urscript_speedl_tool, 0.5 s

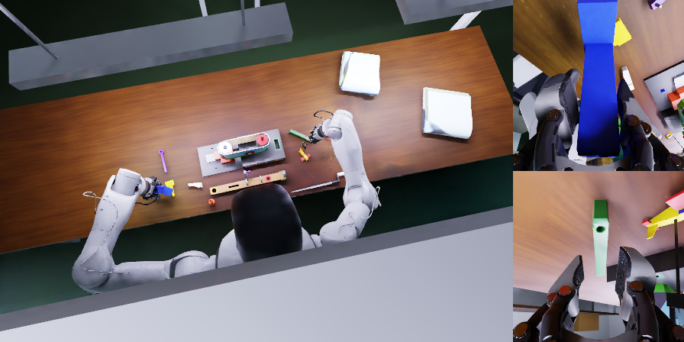R 258 1358 498, -32 94 13, -40 0 -92, 34. L -448 1283 226, 12 99 10, 32 -14 94, 36. Camera 1425, 0 97 23, 100 1 0

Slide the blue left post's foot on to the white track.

speedl(in_tool([0.000, 0.000, 0.000, 0.00, 0.00, 0.00]), a=5) # right
rq_move(182) # right
speedl(in_tool([-0.099, 0.143, 0.043, -0.24, 0.05, -1.05]), a=5) # left
rq_move(219) # left
